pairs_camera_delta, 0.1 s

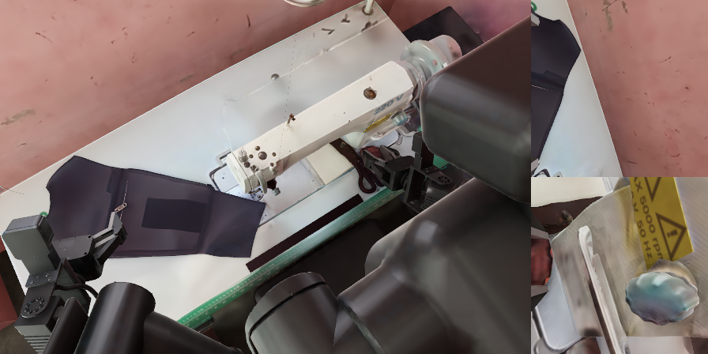R 275 -58 973, -41 -50 76, 91 -25 33, 44. L -316 71 674, -17 -60 78, 98 -18 7, 107. Camera 939, 0 -29 -96

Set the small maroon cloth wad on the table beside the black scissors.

R: position x=+11 y=-3 z=-13 rotation rx=+1.0 ry=-0.2 rz=-1.8 grip=-21
